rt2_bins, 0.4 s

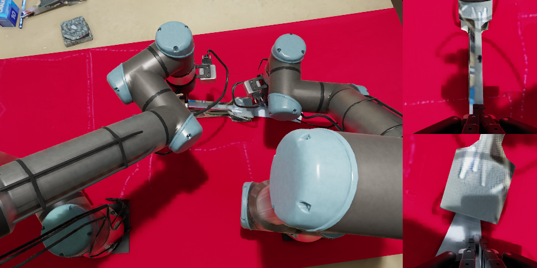R 369 -234 23, 0 0 -100, 97 25 0, 9. L 350 26 121, 0 0 -100, -100 2 0, 1. Camera -14 -5 945, 30 -1 -95, -7 -100 -1

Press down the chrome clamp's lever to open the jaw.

0 128 128 128 128 128 128 255 128 119 133 128 128 128 254
